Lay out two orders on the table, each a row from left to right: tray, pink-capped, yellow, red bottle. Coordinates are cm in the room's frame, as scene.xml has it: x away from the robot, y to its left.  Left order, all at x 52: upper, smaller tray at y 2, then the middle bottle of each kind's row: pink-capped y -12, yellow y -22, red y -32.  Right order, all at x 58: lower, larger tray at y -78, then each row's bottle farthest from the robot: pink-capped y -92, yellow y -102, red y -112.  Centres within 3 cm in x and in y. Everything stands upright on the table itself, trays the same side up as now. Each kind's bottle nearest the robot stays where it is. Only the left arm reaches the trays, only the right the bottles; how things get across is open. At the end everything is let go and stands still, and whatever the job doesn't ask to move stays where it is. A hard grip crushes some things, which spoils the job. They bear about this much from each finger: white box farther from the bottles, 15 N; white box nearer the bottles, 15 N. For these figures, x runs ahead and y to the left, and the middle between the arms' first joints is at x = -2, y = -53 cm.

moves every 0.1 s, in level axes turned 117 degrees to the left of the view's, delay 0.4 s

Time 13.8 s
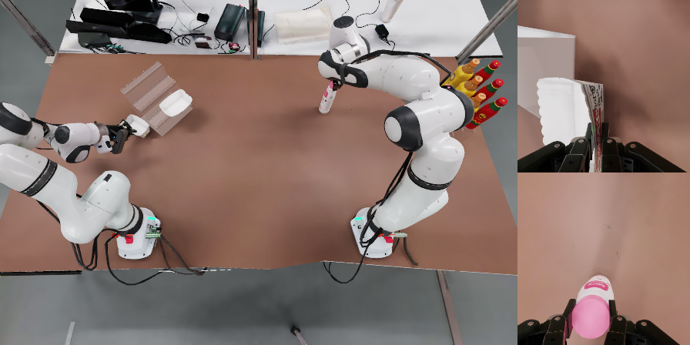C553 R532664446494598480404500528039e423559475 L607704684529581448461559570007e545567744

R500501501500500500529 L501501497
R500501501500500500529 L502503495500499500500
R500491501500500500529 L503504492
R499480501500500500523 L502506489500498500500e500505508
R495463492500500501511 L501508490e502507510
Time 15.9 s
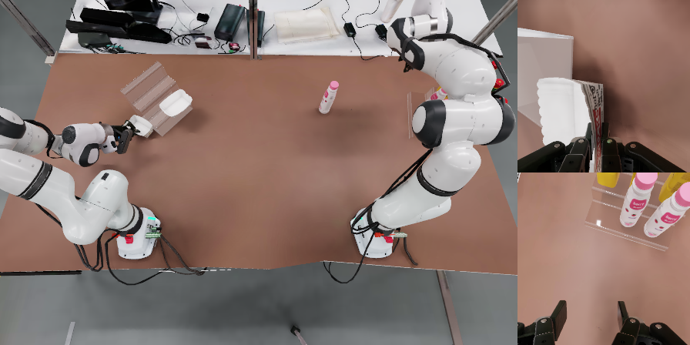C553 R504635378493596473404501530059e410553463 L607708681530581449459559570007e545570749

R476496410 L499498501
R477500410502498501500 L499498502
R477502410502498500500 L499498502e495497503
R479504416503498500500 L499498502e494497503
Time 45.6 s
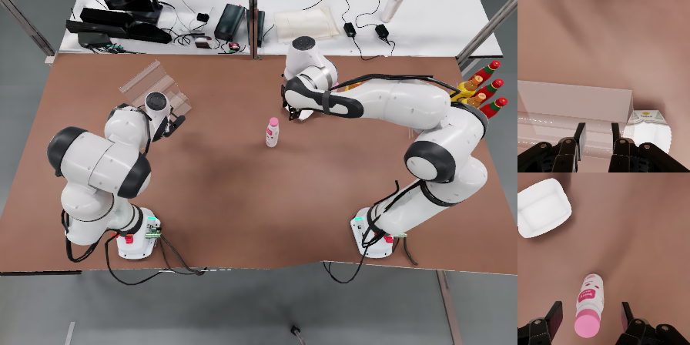C553 R513646516498600500401498511067e401548485 L593684647542591508458511590028e484552677

R466489408499505498500 L514524570476499514500e566493580
R475492435499503498500 L512528561478500511500e570499586
R475492435498503498500 L520538567477500511500e583508603
R475492430497504499500 L526547571479500511500e591517608
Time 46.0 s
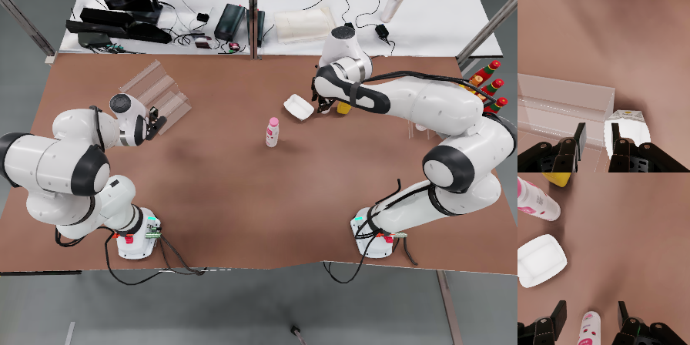C553 R505643487498600499402498518059e390545480 L591680658534594491457524587028e489544696

R472491416497505499500 L531557575479500512500e598525612
R469489404496506499500 L532565577482500512500e600530606
R467488399495506499500 L533572578485500512500e601534600
R467487400494506500500 L529575575487501513500e598535593
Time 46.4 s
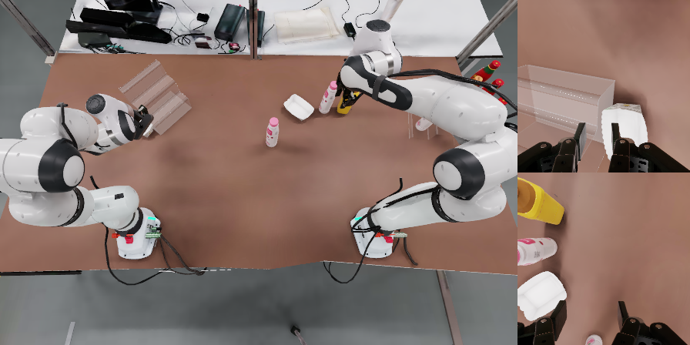C553 R498640465498600501403498525059e383545478 L594677664531593479457533584028e494542708

R469486403494506500500 L525578572490502513500e593537586
R471485403494506500500 L517579566492502513500e586536578
R473485402495506501500 L510578560494503513500e579535570
R474487400495506502500 L505575554496503512500e571534562
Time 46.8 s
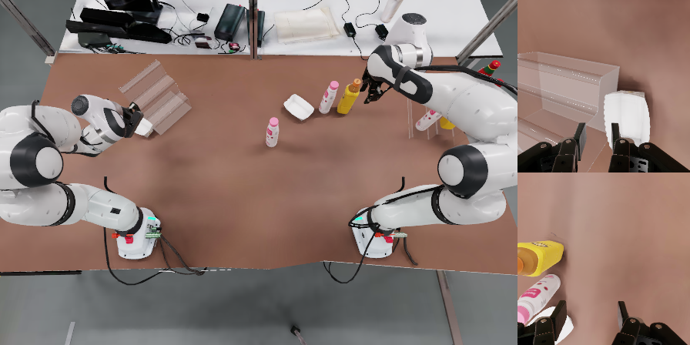C553 R491637439498600501406498534059e380544475 L600675669533590472456541580028e500543719

R476489397495506503500 L500569546497503511500e562531554
R477491395494505504500 L498561537498504509500e552529546
R478492395494505504500 L498549526498503507500e542525539
R478492395495505504500 L500534515498502505500e530521533
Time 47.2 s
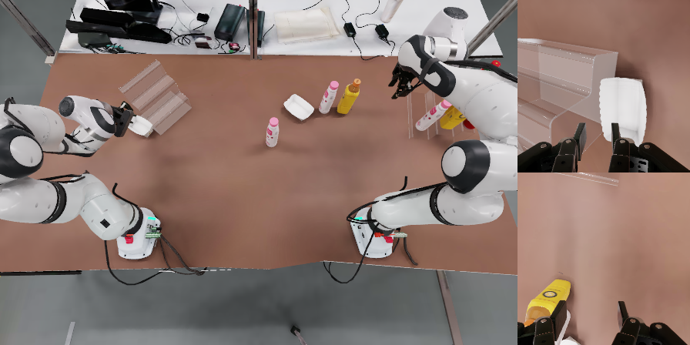C553 R481633413500600500410500543059e379545473 L606678676531589466454545577028e509545728

R478492395496505504500 L504516504497501502500
R479493396497505504500 L510499495497500499500
R480494396498505503500 L514491494497500497500
R481497395498504503500 L515489496499500497500
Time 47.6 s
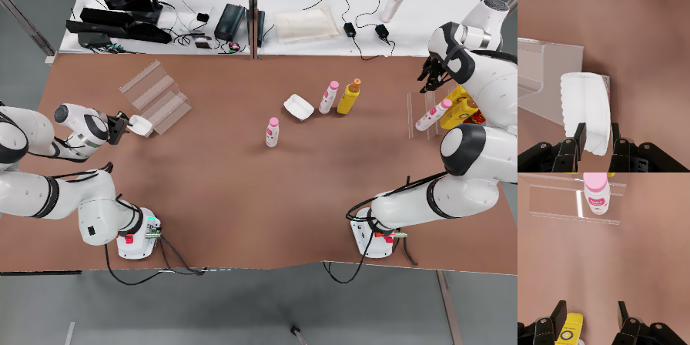C553 R471629381500600497414501551059e387546466 L603695688521592466452540578028e519550737

R480498394498503503500 L515489497499500497500
R482500400498501503500 L515489497499500497500e499504511
R483501406498500503500 L513491497499500497500e499504512
R488502424498499503500 L508494499
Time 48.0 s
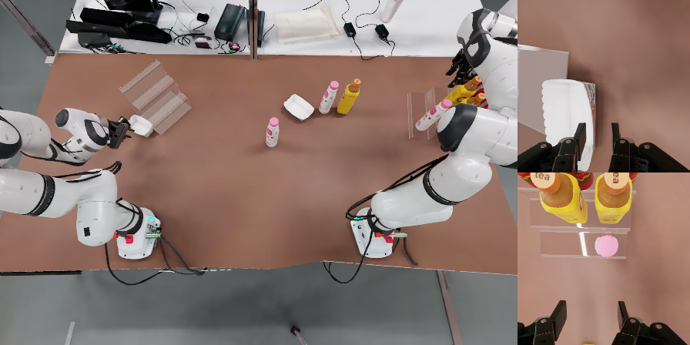C553 R464627357499600496418501557059e396550457 L602697687520591465452540578028e523552741

R491501439497498503500 L503498500
R496500460497498503500
R499499475497498502500
R500497485498498501500
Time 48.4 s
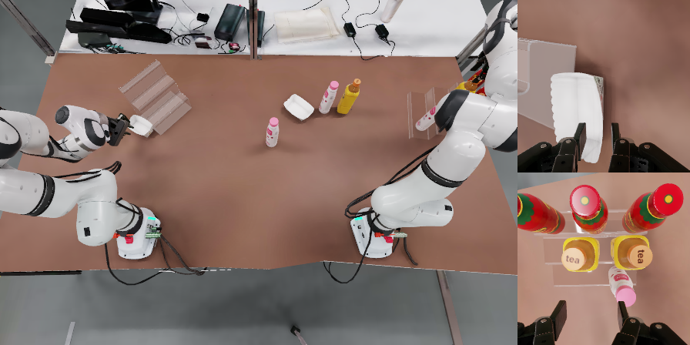C553 R457626329498600497420500560059e407561441 L606695686522591465452541578028e523553742

R499497489
R497498489
R496499489
R496501490
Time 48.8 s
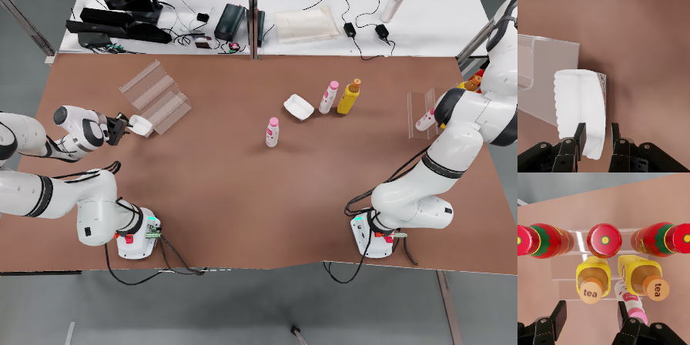C553 R457627322497600496420500560059e411567433 L606695686522590463453543577028e523554744

R497502493
R499501496
hold
hold
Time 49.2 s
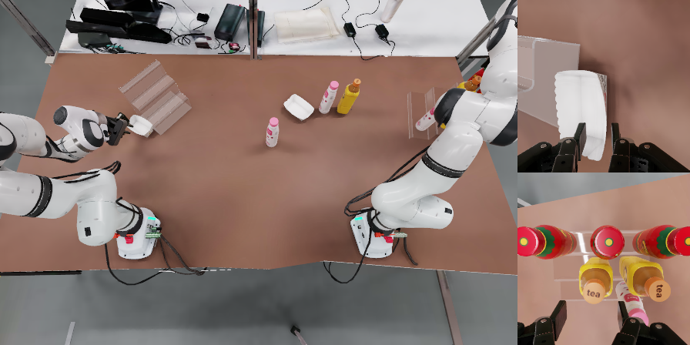C553 R456626321497600495419500559059e411568432 L606694686522590463453543577028e523554744

hold
hold
hold
hold
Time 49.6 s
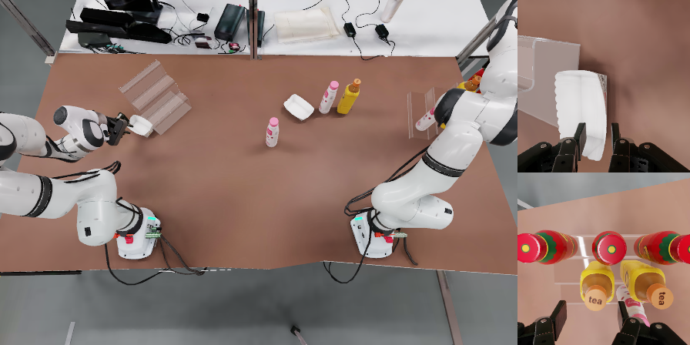C553 R456627319496600495419500559059e411569431 L606694686522590463453543577028e523554744

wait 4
L502506499
L503511496501501500500
L504518492
L506521488500503500500
L510521486
L512520484
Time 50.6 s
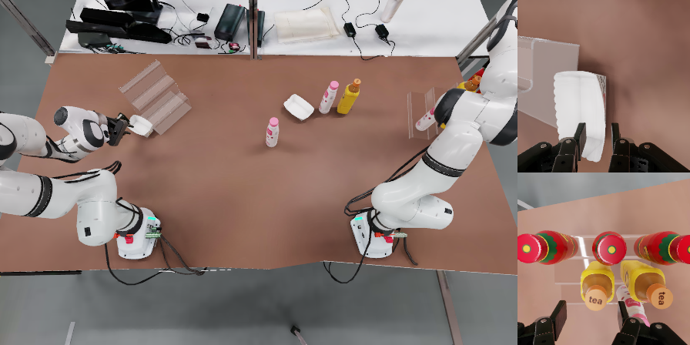C553 R456627319496600495419500559059e411569431 L606695686522590463453543577028e524554744

L514515483
L514512482497500501500
L514508483497500501500
L514506485497499501500
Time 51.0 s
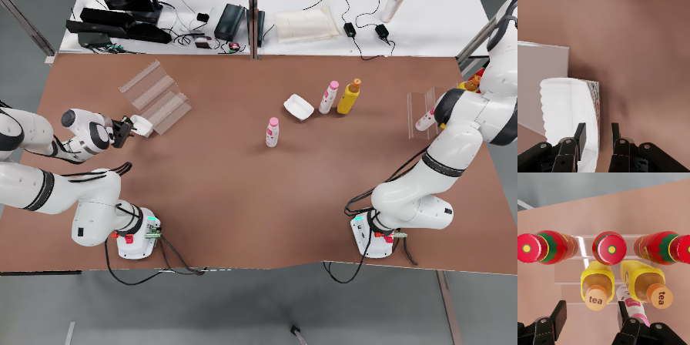C553 R456627319496600495419500559059e411569431 L605701684522591465454541579028e530556740

L512504488496499501500
L510504491496499501500
L509504493496499501500
L508504494497499501500
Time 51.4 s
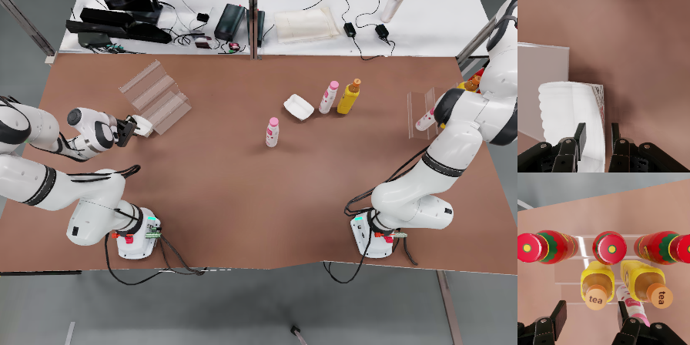C553 R456626319496600495419500559059e411569431 L607704681522591466455540580028e535557737

L508503494497499501500
L508503494497499501500
L507503494497499501500
L504503495
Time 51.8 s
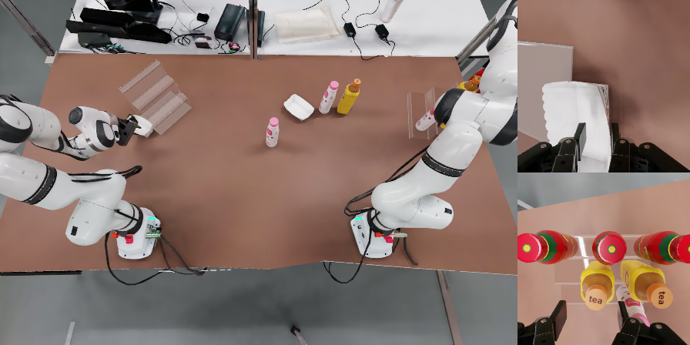C553 R456627319496600495419500559059e411569431 L608704680522591466455540580028e536558737

L502503497
hold
hold
L499499503
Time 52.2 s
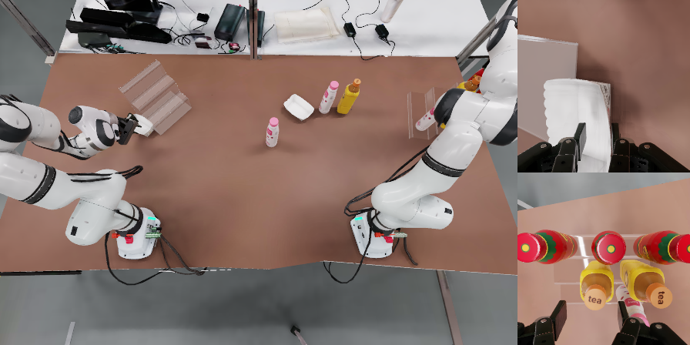C553 R456627319496600495419500559059e411569431 L609705678522591464454542578028e537559738

L499499503
L499499502
L499499502
L499499502
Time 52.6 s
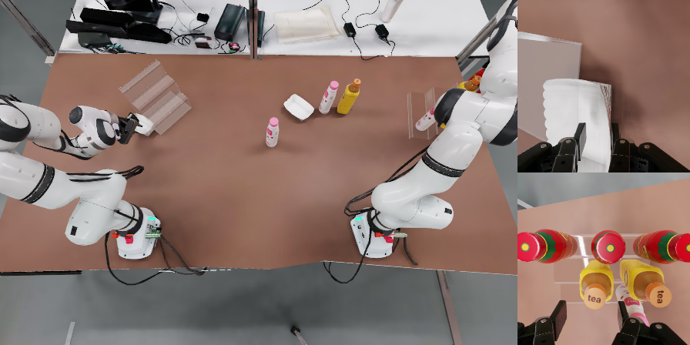C553 R456626320496600495419500559059e411569432 L610706678521590463454543577028e539560739

L499499502
L499499502
L499499502
L496490507
L493482512
L487468517
L480459523
L464450512503499500500
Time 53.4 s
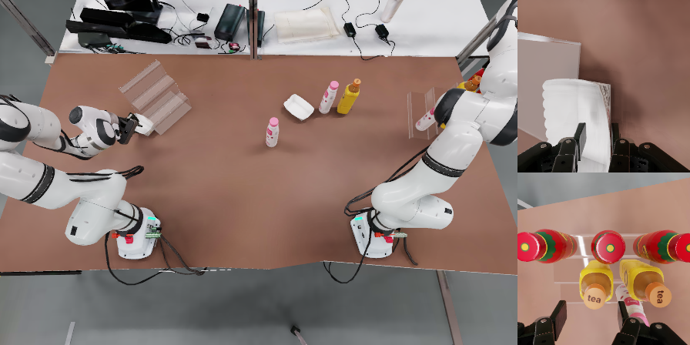C553 R456626320496600495419500559059e411569432 L610706678521590463454543578028e538560739

L449447499505497501500
L436449479507494503500e411468484
L428449463508490506500e408473482
L424451448509487507539e412479480
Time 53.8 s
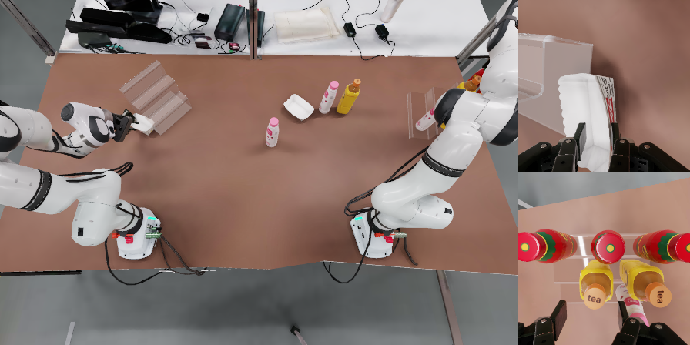C553 R456626320496600495419500559059e411569432 L609694680522589460454545576028e526555743

L422451439510485507539e417485483
L423454429510482507539e429489481
L424455420510480507526e442492481
L428458413510479507513e458493478
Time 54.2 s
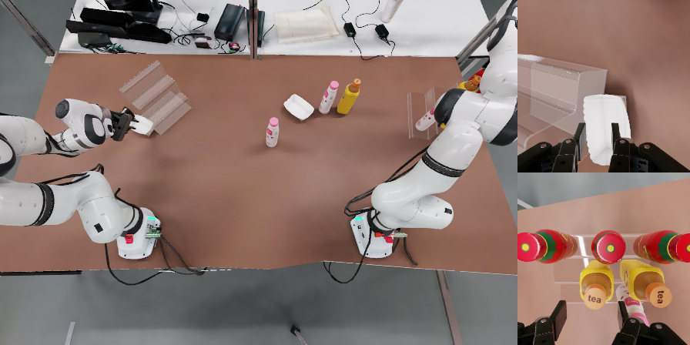C553 R456626320496600495419500559059e411569432 L598681674521590461452544576028e510549742

L433462411509478506500e473494474
L444467414509479505500
L457472421508480505500
L466479424507480507500
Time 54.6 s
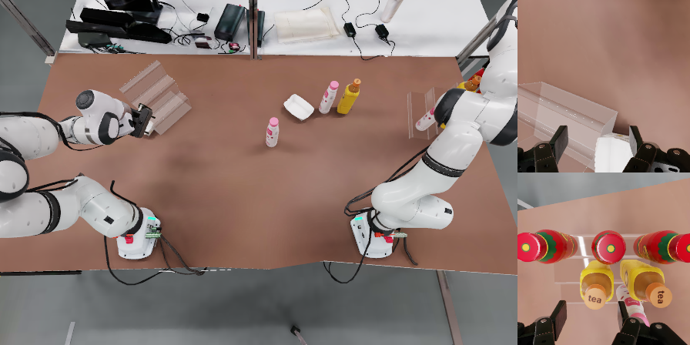C553 R456626319496600495419500559059e411569432 L578670651516594471438532571067e496545734

L470484423507480508500
L471488419508481508500
L470489416508481507500
L470490413508481507500
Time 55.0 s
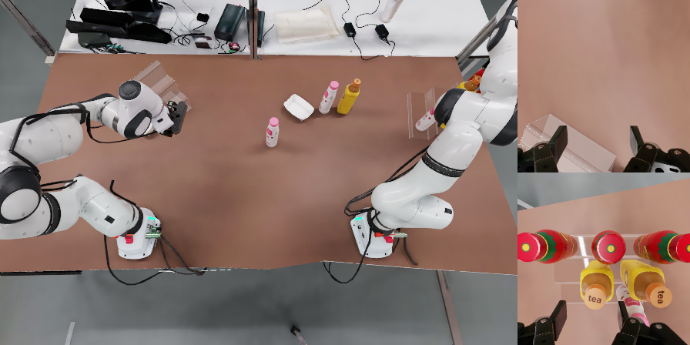C553 R456626319496600495419500559059e411569432 L561660627515597480425524562067e492543727

L470491412508482507500
L470492412507482506500
L471494412507483506500
L471497411506484505500
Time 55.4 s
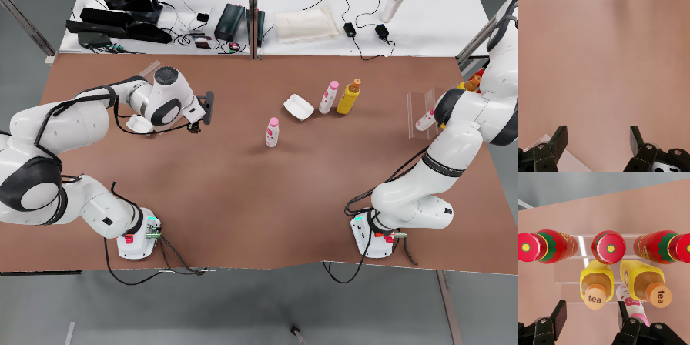C553 R456626319496600495419500559059e411569432 L549654604510599488415515550067e495542712

L472499410506485504500
L472501409505486503500
L472503408505488502500
L476504414503491501500
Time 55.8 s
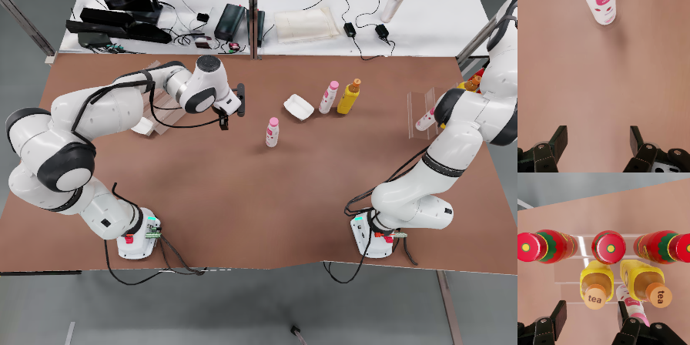C553 R456626319496600495419500559059e411569432 L535650579504600494408506538067e500546692

L480505420502493500500
L489505437502494499500
L497503452502494499500
L506502470501494498500
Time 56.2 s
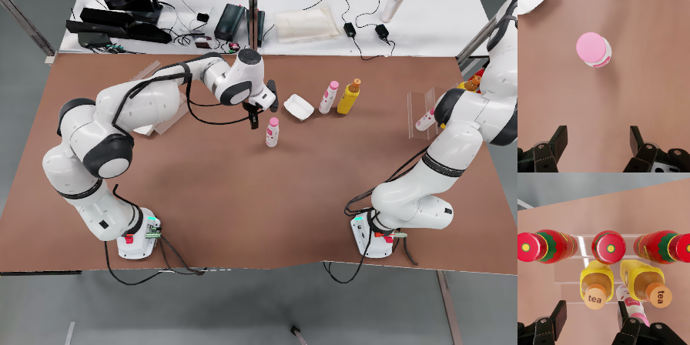C553 R456626319496600495419500559059e411569432 L523649554500600498405500530067e503555671

L512500483501494498500
L515499493501494497500
L515498498501494497500
L514498499501494497500
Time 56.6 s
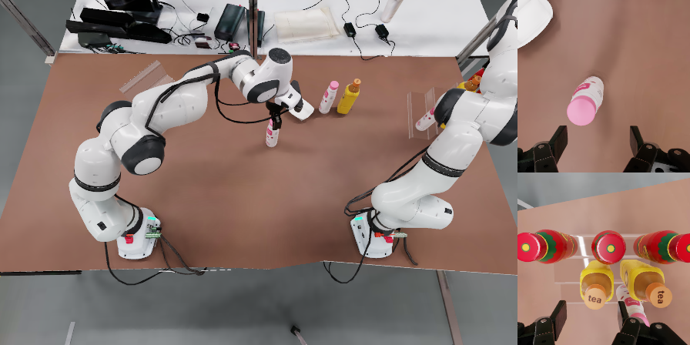C553 R456626319496600495419500559059e411569432 L514651536498600500405498530067e503568656

L514500500501494497500
L514501500501495497500
L513502499500497497500
L510502499500499497500
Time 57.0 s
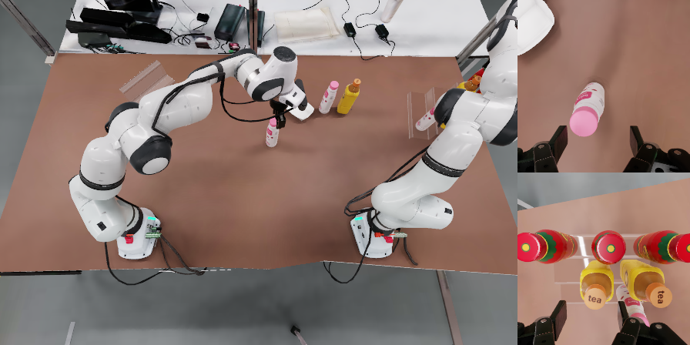C553 R456626319496600495419500559059e411569432 L514650533498600500404498529067e503571652

L506501500
L502500500
hold
hold
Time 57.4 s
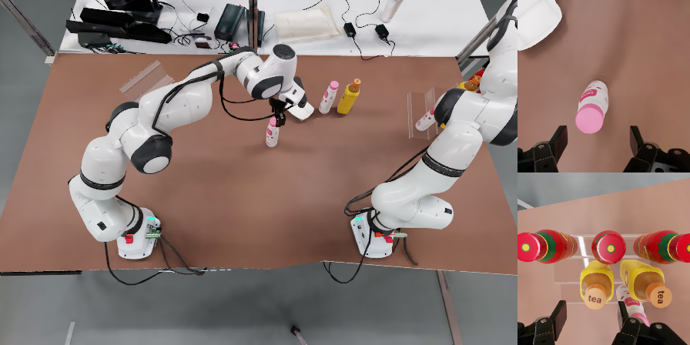C553 R456626319496600495419500559059e411569432 L516650533498600500403498525067e503572652

L498499500
L498499499
L498499500
hold
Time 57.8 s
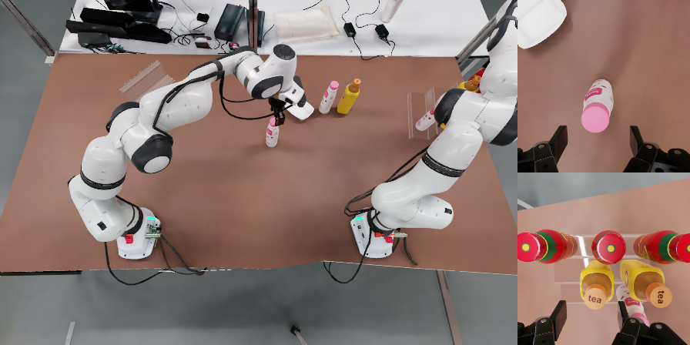C553 R456626319496600495419500559059e411569432 L518651533500600501403500525067e504572652

hold
hold
hold
R499508500 L503508500
R499515500 L505516500
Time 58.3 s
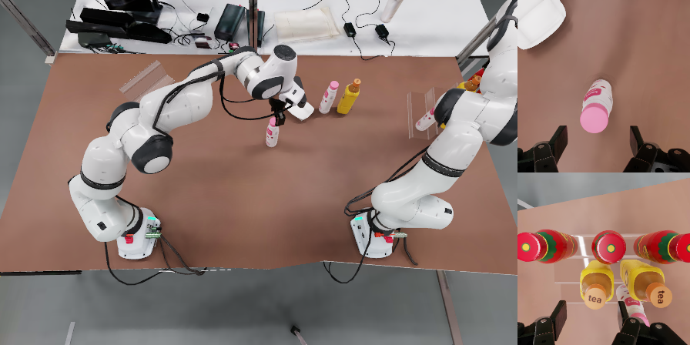C553 R456626319496600495419500559059e411569432 L517650533500600500403500525067e503572652

R499528501 L506531500
R499536502 L507544501
R499533504 L506544502
R498526505 L506538503
R498513504 L505523503
R498504504 L504512503
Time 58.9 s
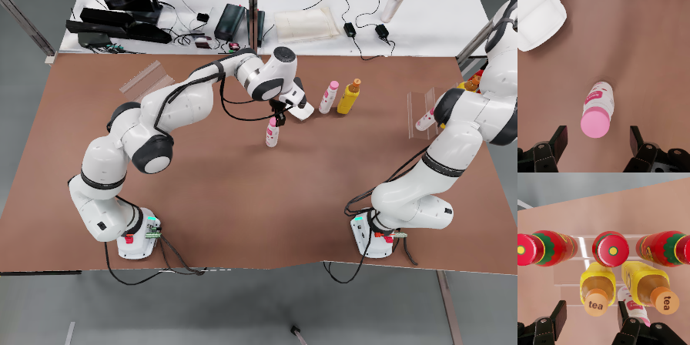C553 R456631319497600494419501559059e411569432 L518654532501600499403501525067e504573651

R498498503 L504505503
R498496503 L504503504
R498496503 L504503504
R498497503 L504504504
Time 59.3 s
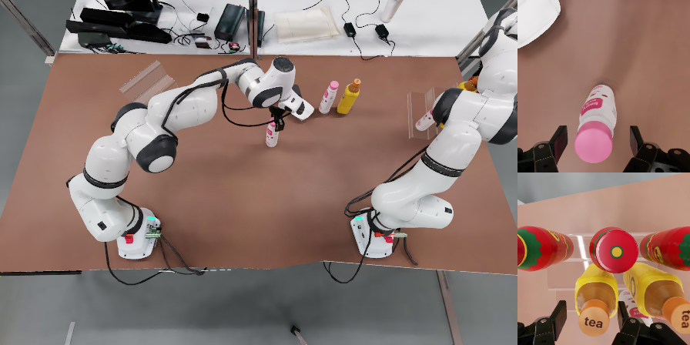C553 R456640319496600495419500559059e412569432 L518664532500600500403500525067e504575650

R498497503500499500460 L504504504501500500460
R498498503500499500460 L503503504500500500460
R498497503500499500460 L501501503500500500460
R498498502500499501460 L500499502500500501460
R498492502500499501469 L499492502500501501460
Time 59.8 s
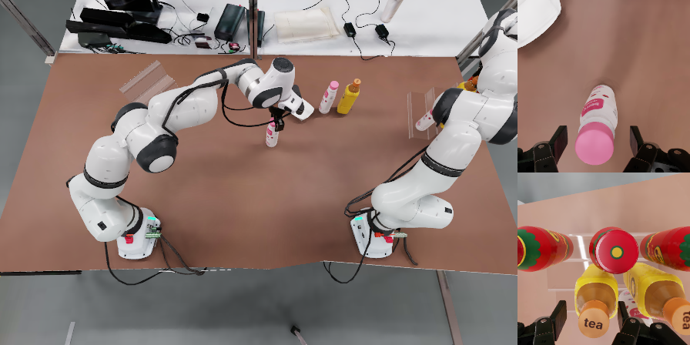C553 R456641319496600495419500559059e412569432 L519665532500600500403500525067e504575650

R498486501500499501469 L499486502500501501460
R498481501500499501469 L499480502500501501460
R498475501 L499475502
R498476501 L499475502
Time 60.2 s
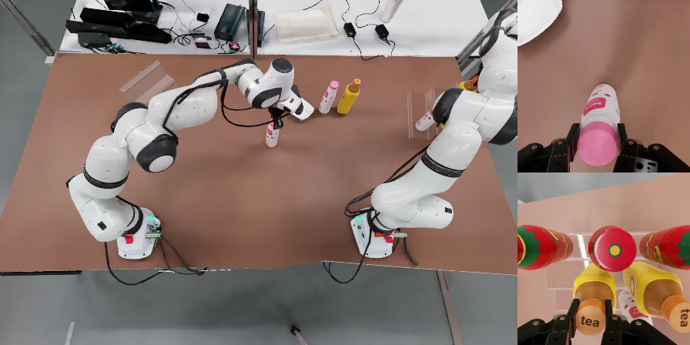C553 R456640319497600495419500559031e412568433 L520666532501600500403501524041e504575650

R498478500 L499478502
R498482498 L498482501
R498486498 L498485501
R498487497 L498487500
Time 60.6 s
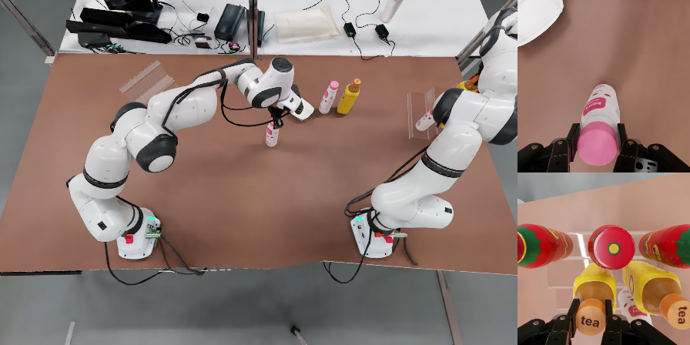C553 R456638320497600495419500559031e412568433 L520664533501600500403501524041e504575650

R498488497 L498487500
R498491496 L498487500
R498496496 L498489499
R498501496 L498493498
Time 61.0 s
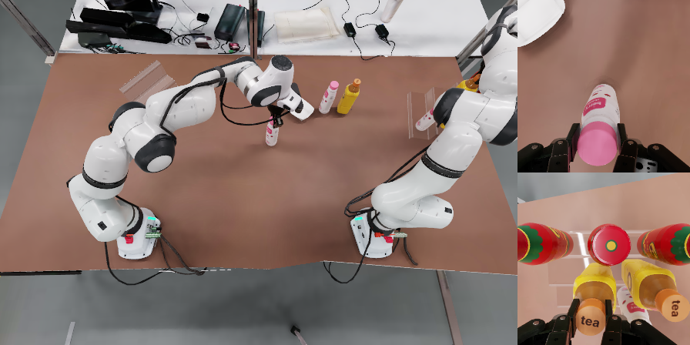C553 R456636321497600495419500559031e411567434 L520662533501600500403501524041e504574651

R499503497 L498498497
R500504497 L498502498
R500504497 L498504498
R501502498 L498504498
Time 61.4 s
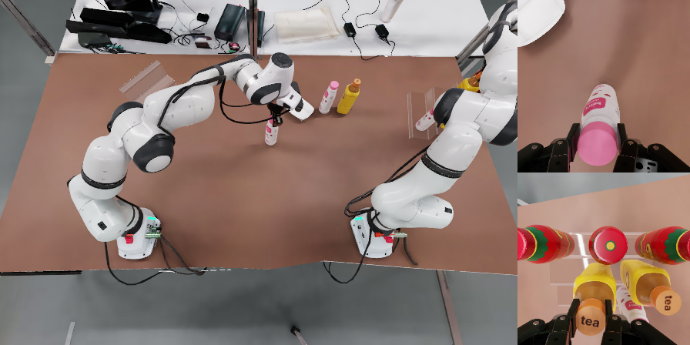C553 R456633320496600495419500558031e411567433 L520659534501600500403501525041e504573651

R501501498 L498504498
L498504498
L499503498
L499502498
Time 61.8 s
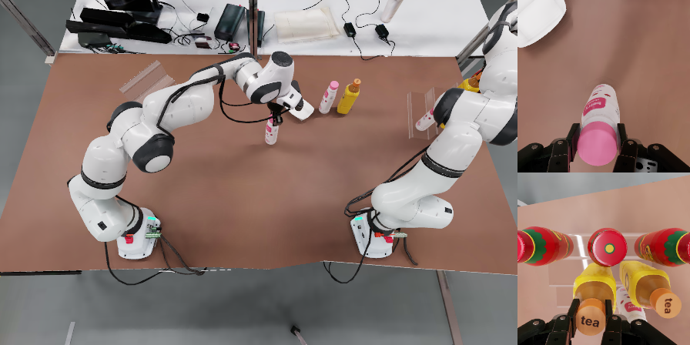C553 R455634320495600495419499558031e411568433 L520658533501600500403501525041e504573651

L500501497
L500499497
L501499497
L500499498
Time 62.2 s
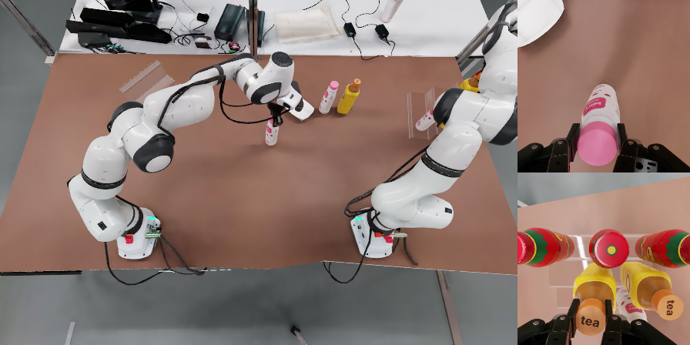C553 R456634319495600495419499558031e412568433 L519659534500600501403500525041e504573651

hold
hold
hold
R508500509 L503500504
